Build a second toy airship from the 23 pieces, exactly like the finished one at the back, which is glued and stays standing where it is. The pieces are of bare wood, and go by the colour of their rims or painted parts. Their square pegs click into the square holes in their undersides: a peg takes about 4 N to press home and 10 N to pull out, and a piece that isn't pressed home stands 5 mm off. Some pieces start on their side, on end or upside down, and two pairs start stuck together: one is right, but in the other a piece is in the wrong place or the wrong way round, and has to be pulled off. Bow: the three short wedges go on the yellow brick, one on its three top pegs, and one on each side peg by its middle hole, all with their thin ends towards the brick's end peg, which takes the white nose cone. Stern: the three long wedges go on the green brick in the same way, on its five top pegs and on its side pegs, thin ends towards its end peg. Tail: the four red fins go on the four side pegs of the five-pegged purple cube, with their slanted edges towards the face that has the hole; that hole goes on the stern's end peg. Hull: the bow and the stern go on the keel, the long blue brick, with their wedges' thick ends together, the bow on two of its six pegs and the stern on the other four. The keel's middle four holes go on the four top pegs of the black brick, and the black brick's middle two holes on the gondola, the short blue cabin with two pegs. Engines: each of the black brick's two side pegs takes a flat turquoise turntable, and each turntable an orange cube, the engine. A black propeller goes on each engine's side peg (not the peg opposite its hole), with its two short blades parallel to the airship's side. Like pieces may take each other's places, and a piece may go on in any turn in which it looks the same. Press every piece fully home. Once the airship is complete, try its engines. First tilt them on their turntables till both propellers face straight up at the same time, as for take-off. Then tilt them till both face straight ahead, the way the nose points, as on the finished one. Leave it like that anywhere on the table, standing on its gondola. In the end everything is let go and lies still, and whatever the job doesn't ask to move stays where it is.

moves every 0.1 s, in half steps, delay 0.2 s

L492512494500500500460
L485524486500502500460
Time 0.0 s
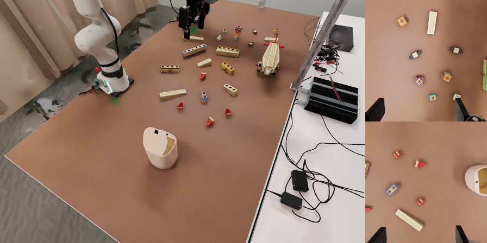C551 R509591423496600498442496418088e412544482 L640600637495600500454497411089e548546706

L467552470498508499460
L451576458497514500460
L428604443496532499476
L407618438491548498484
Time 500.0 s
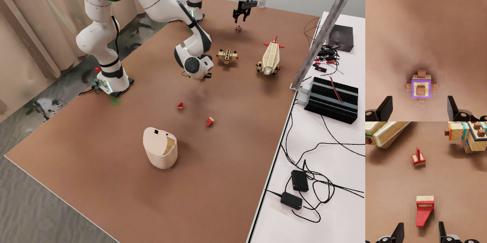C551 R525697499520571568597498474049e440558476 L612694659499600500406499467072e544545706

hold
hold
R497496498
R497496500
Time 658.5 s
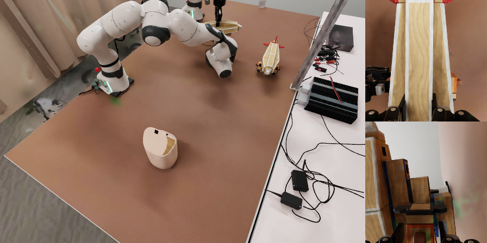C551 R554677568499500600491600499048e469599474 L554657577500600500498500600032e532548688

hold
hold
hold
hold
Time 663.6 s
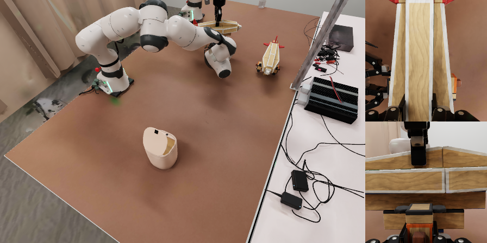C551 R554678567499499600600499501032e467602467 L553657577500600501499499600032e532548688

R502500497
hold
hold
hold
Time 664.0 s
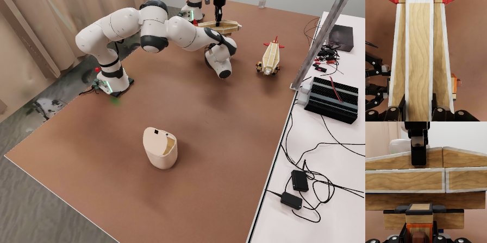C551 R555677567499498600600499501032e468602467 L554657577500600500498500600032e532548688

R501502498497500500517
R501502498497500500517
R501502498497500500517
R498502499497500500509
R495502504
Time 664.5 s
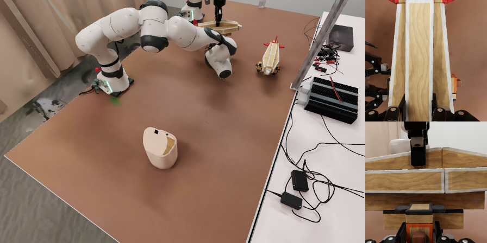C551 R555677567499499600600499501044e468602467 L554657577500600500498500600032e532548688

R492502507
R492500507 L500496497
R494500505 L500496497
R494500501 L500496497
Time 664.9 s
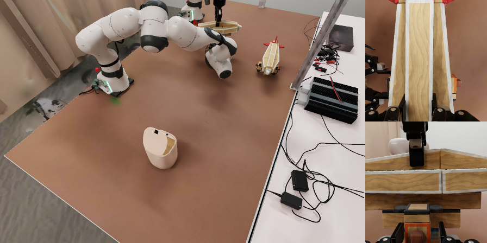C551 R555678567499499600600498501048e468602467 L554658578500600501498499600032e532548688

R496498499 L500496497
R497498498 L500496497
R497498498 L500496497
R496498499 L500496497
R496500485 L500496497
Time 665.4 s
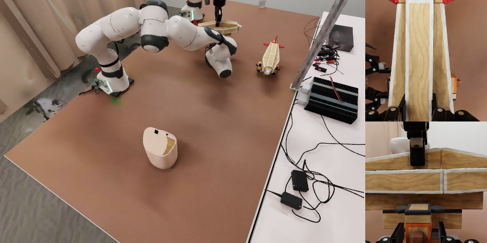C551 R555678567499500600600498501048e468602468 L554658578500600501498499600032e532548688

R497500470
R498500429 L500498497500492500490
R499496394 L500498500500486500490
R494494351503500502516 L500500500500474500490
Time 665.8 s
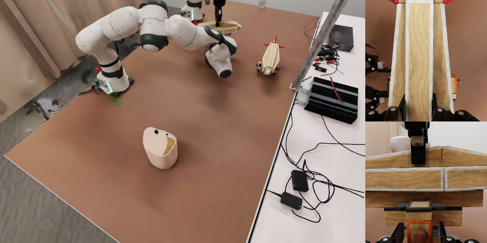C551 R555678565499501600600498501048e467601467 L554657578500600501498499600032e532548688

R489494322503500502516 L499500502500464500490
R484496325502500501515 L499500502500450500490
R482496341 L499500502500442500490
R484498388 L499500502500438500490
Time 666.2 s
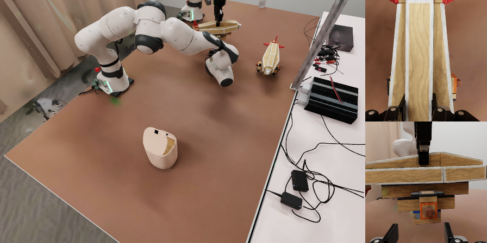C551 R554678544500500600600499500064e464600460 L554657577500600500484500599032e532548688

R490498427 L497500500500436500490
R496500469 L497500500500434500490
R500502493500494500500 L497500500502434501490
R503502502500494500500 L497500500502434501490
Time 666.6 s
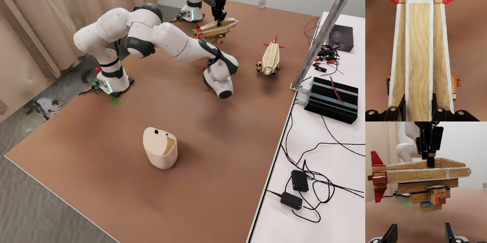C551 R551677525501500600600500499064e459599452 L554657577500600500453500588032e531548688

R505502504 L497500500502434501490
R506502502 L496502499500434500490
R507504500 L494502498500434500490
R507504500 L494502498499434502490
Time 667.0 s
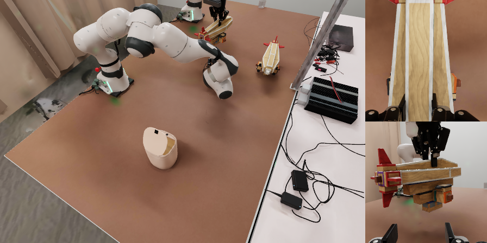C551 R551677524500500600600500500064e459599452 L554657578501600501425500566032e531548688

R507504500 L496502499499434502490
R507504500 L496502499499434502490
R504506501 L496502499499434502490
R503504500 L494502498499434502490
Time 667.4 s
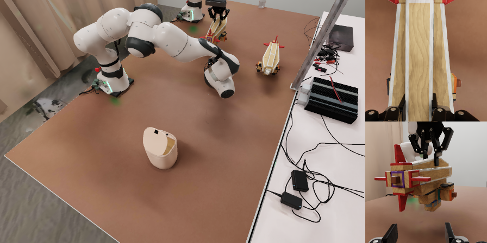C551 R551677524499501600600500501064e460600452 L554657578501600501407501536032e531548688

L494502498499434502490
L494502498499434502490
R500496500 L494502498499434502490
R498494499 L494502498498434503490
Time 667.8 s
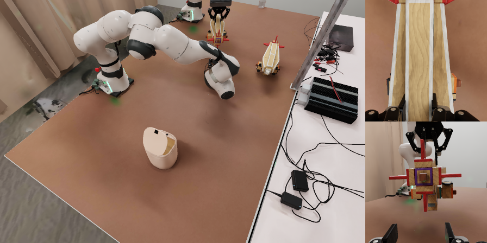C551 R552678524499500600600500501064e460602452 L555657578502600501400502502032e531548688

R498496499 L494502498498434503490
R496498512 L494502498498434503490
R496498525 L494502498497434500490
R496498562 L493502500497434500490
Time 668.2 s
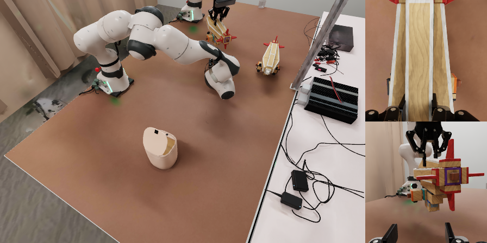C551 R552678525499500600600500501064e460602452 L555657578502600501406502467032e531548688

R494502598 L491502498497434500490
R495510624 L494504498497434500490
R492512637 L496504499497432500490
R495510614 L496504499496434502490
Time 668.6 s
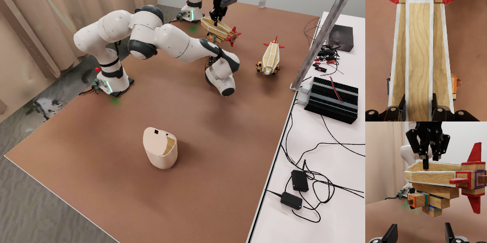C551 R552676532497499600600499503064e461601454 L554657578502600501423502436032e530548688

R496508585499506502500 L496504499496434502490
R498506549498508499500 L496504499496440502490
R501504528498510499500 L496504499496444502490
R502504514500510500500 L494504498496452502490
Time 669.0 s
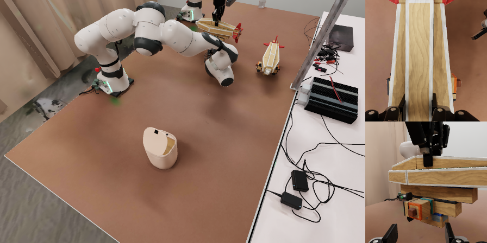C551 R551677549495500600600500505064e464601459 L554657578502600501450502414032e530548688

R500506507500508497500 L494504498496456502490
R498506506500508497500 L494504498496462502490
R498506506500508497500 L494504498497466500490
R498506506500508497500 L494504498497472500490
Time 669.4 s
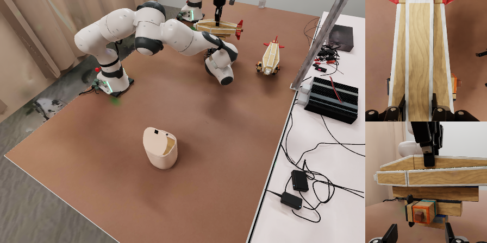C551 R551677551495500600600501505064e464601460 L555657578502600501473502404032e530548688

R498506506500508497500 L494504498497476500490
R496506505498506499500 L494504498497480500490
R495502504 L496504499497482500490
R496500499 L496504499497484500490
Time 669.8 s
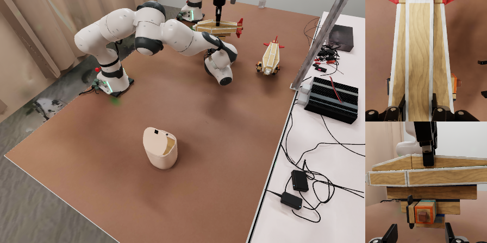C551 R552678552497499600600500503064e464601460 L554657578503600502488502401032e530548688

R497496498 L496504499497486500490
R498496496 L496504499497488500490
L496504499497490500490
L496504499497490500490
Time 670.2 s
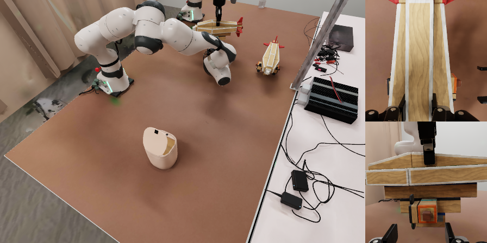C551 R551678552499499600600500501064e464600460 L554657578503600502496502400032e530548688

L496504499497492500490
R500504503 L496504499497492500490
R503504502 L496504499497494500490
R503502502 L496504499
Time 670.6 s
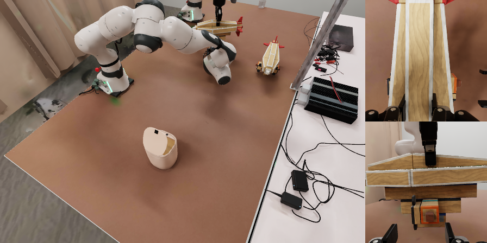C551 R551677551499500600600500501064e463598460 L554657578503600502500502400032e530548688

R503502502 L496504499
R503502502 L496504499
R503502502 L496504499
R504502501 L497504500
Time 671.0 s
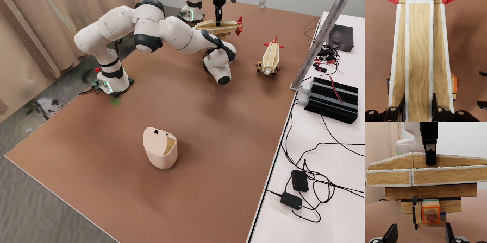C551 R551677552499500600600500501064e463598460 L554657578503600502502502400032e530548688

R504502501 L497506500
R506502499 L498504503
R506500499 L499502504
R506500499
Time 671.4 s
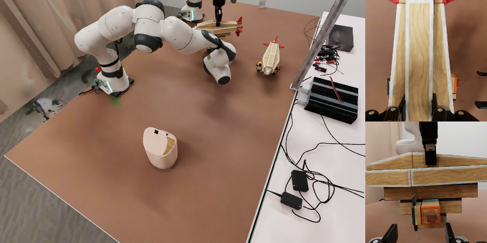C551 R551678552498501600600500502064e464598460 L554657577503600501503501400032e529548688

R504500501
R504500501
R504500501
R504500501
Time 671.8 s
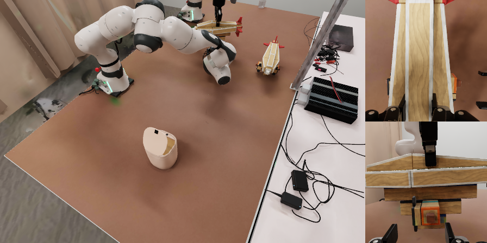C551 R551678552498501600600500502064e464598460 L554658578503600501503500400032e529548688

hold
hold
hold
hold
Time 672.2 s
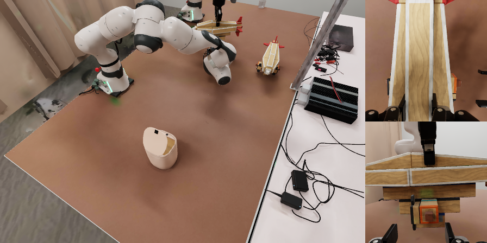C551 R551678552499500600600500501064e464599461 L554657578503600500503500400032e529548688

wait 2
R499498522501500496500
R502498544500498493500
R501498558500500493500
R500500563
R501502556
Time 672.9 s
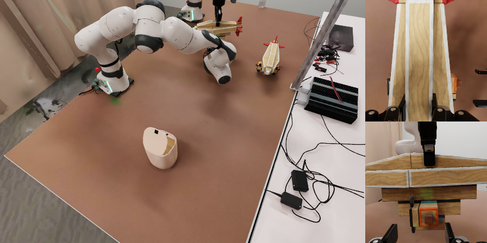C551 R551677555498500600600499502064e464599461 L554657578502600500503500400032e529548688

R499502544
R500502530
R499502522
R500502510
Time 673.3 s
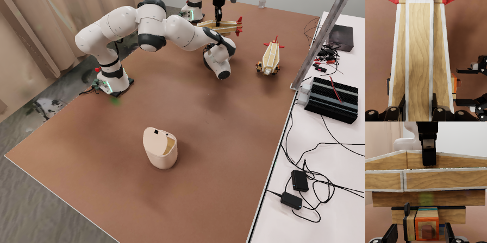C551 R551677564498500600600498502064e466600465 L554657578502600500503500400032e529548688

R499500504
hold
hold
R500500500500502497460
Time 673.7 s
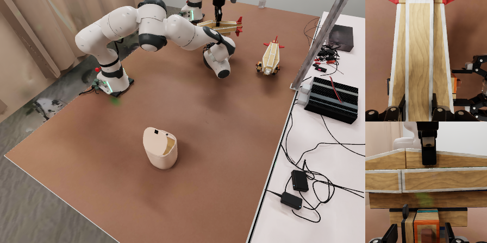C551 R551678566498500600600498502064e466600466 L554657578502600500503500400032e529548688

R500500500500502497460
R499500502500500497460
R497500500501500498460
R497500500501500498460
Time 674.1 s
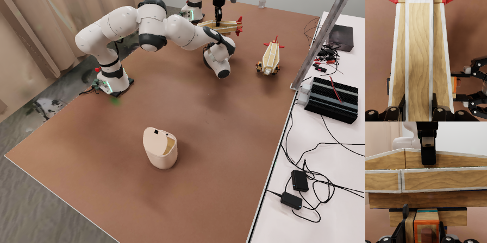C551 R552678566498500600600498502047e466600466 L554657578502600500503500400032e529548688

R497500500500500500460
hold
hold
hold
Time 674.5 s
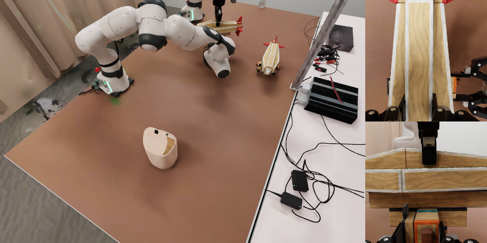C551 R552678566498500600600497502047e466600466 L554657578502600500503500400032e529548688

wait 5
R497498498499500514490
R497498498498500529490
R498496496499500544490
R498496496498500556490
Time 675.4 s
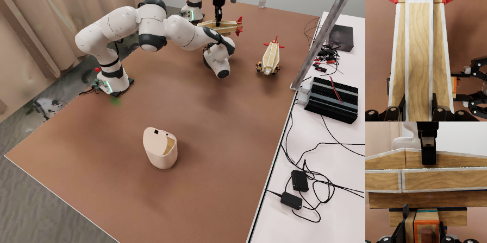C551 R552678566499500600600499501047e466600466 L554657578502600500503500400032e529548688

R498494496498500566490
R498494496497498570490
R501494496497498578490
R501494496497498580490
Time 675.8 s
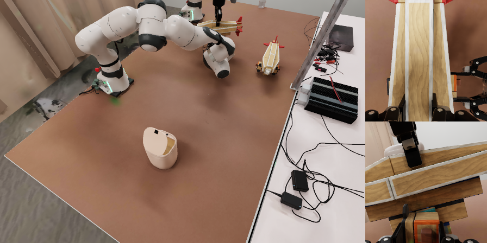C551 R552677566499500600597526501047e466600466 L554657578502600501502501400032e529548688

R501494496496496585490
R502494497495496586490
R504494498494494585490
R507494498494494585490
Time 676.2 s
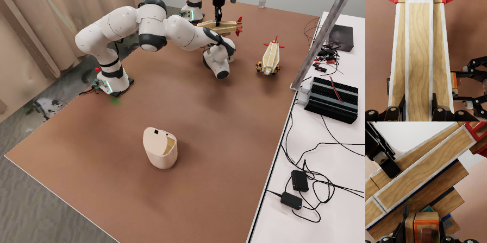C551 R552677566500498600578562501047e466600466 L553657578502600501502501400032e529548688

R507494498493494582490
R507494498494494578490
R507496498493494572490
R507496498492494567490
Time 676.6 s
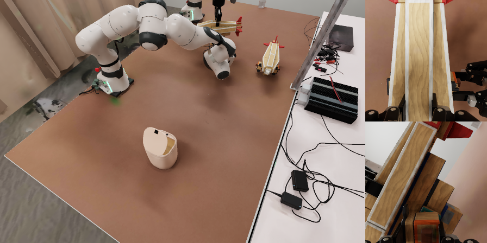C551 R552676566500498600545589501047e467600467 L553657578502600501502501400032e529548688

R505496496494494558490
R505496496493496552490
R504496498494496535490
R502498497494496521490
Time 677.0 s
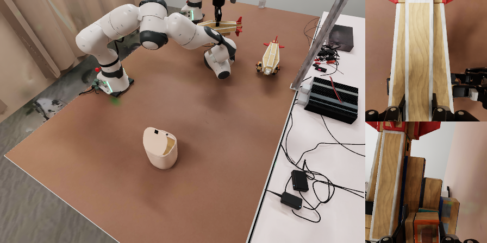C551 R553676566500498600514599502047e467600469 L553657578502600501502500400032e529548688

R501498498494494511490
R501498498495494506490
R501498498494494505490
R501498498494494505490
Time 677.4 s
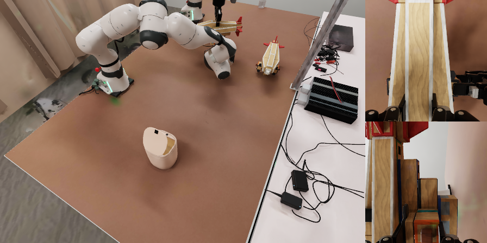C551 R553676566500498600504600502047e467599469 L554657578502600500502500400032e529548688

R501498498495496504490
hold
hold
hold
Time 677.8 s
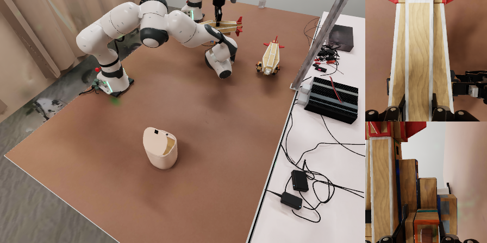C551 R553676566498500600502600500047e468599471 L554657578502600500503500400032e529548688

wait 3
R497502500502500487490
R497504500502500474490
R497504500502500457490
R494504501504500445490
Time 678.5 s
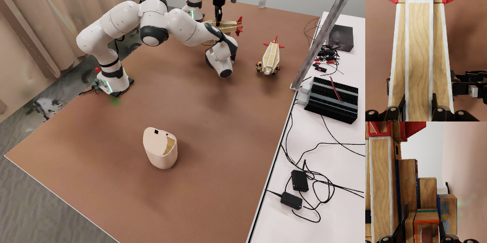C551 R553675565498501600503600499047e468598472 L554657578502600500503500400032e529548688

R494504501504500435490
R493504500504500428490
R493506500504500421490
R493506500502500417490
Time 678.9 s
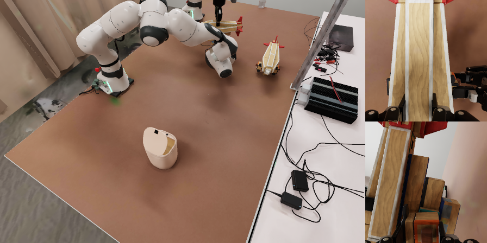C551 R553676566498501600528596500047e468598472 L554657578502600500503500400032e529548688

R493506500503500412490
R493504500503500410490
R493504500503502410490
R493504500503502412490
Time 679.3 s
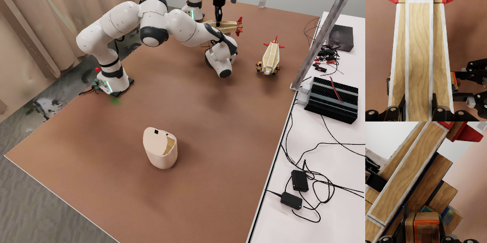C551 R552676566498501600563577501047e467598471 L554657578502600501503500400032e529548688

R494504498504500415490
R494504498502500417490
R496504499503500422490
R496504499502500427490
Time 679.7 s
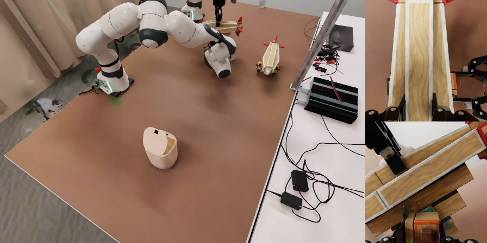C551 R552677566498500600590544501047e467598469 L554657578502600500503500400032e529548688

R496504499502500437490
R496504499502500444490
R496502499502500461490
R497502500502502474490
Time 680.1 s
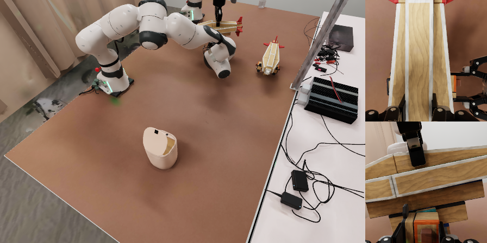C551 R552678566498500600599512502047e467599468 L554657578502600500503500400032e529548688

R497502500500502483490
R497500500500500487490
R497500500500500490490
R497500500500500490490
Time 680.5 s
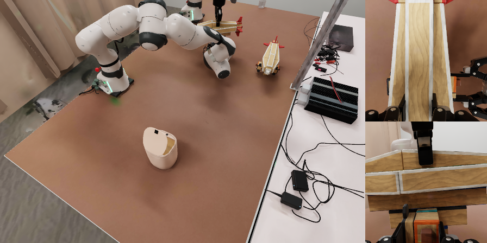C551 R552678566498500600600503502047e467600467 L554657578502600500503500400032e529548688

R498500499502502491490
hold
hold
hold
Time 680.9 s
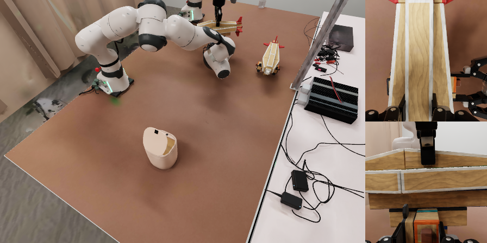C551 R551678566498500600600499502047e466600465 L554657578502600501503500400032e529548688

hold
hold
hold
R500500500499500502517
R500500500499500502517
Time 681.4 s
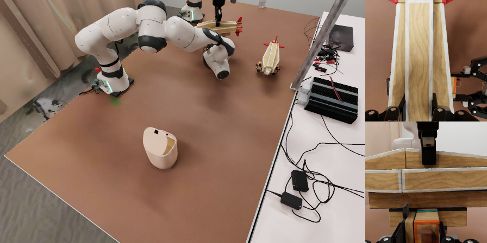C551 R551678566499499600600498501047e466601464 L554657578502600500503500400032e529548688

R500500500499500502517
R500500500499500502511
hold
hold
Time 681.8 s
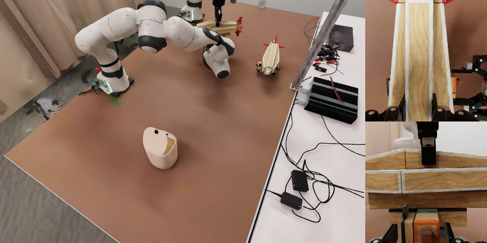C551 R551678566499499600600497501064e466601464 L554657578502600500503500400032e529548688

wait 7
R499500484
R500500470
R502498434 L502500501500506500490
R502494401 L502500501500512500490
R503490360501496498484 L502500501500526500490
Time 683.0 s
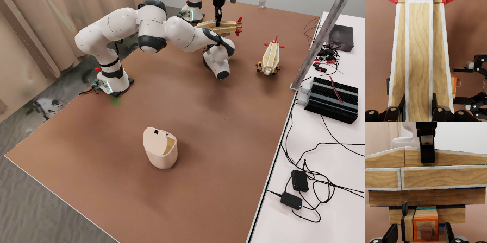C551 R552679564500500600600498500064e466601464 L554657578502600500503500400032e529548688

R508488333502496497484 L500500500500538500490
R515488336502496497486 L500500500500550500490
R520490353 L500500500500558503490
R518492396 L500500500500564503490
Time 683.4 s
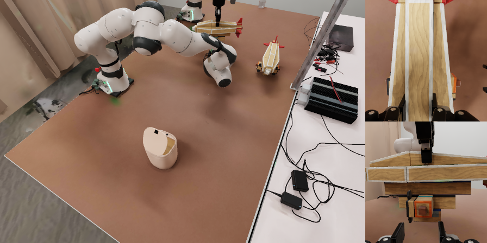C551 R552679544500501600600498500048e463600458 L554657578502600500489501401032e529548688

R515496434 L500500500500566503490
R512502471504496498500 L497500500500566503490
R508504493504496498500 L496500499500566503490
R504506501506496499500 L496500499500566503490
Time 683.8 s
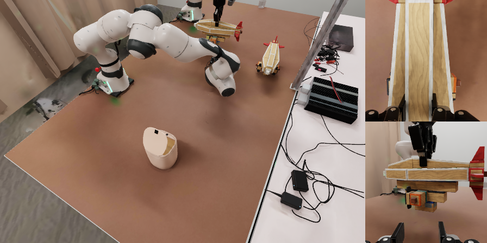C551 R555677526501502600600497499048e460601452 L554657578502600500457501410032e530548688

R503506502506494499500 L496500499500566503490
R504504501506494499500 L496498499500566503490
R504504501504496498500 L496498499500566503490
R507504500 L496498499500566503490
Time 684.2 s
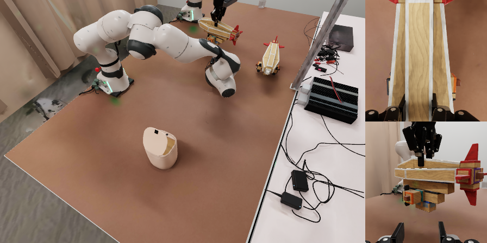C551 R555677526500502600600498500048e460601452 L554658578501600500428501430032e530548688

R506502502 L496498499502566501490
L496498499502566501490
L496498499502566501490
L497498500503566502490
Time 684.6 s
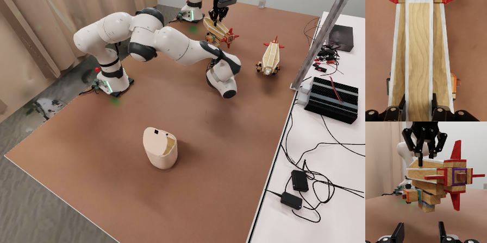C551 R555678526499500600600497501048e461604452 L554658578501600500409500459032e531548688

L499498502503566502490
L500498500502566501490
L500500500502566501490
L498500499502566501490
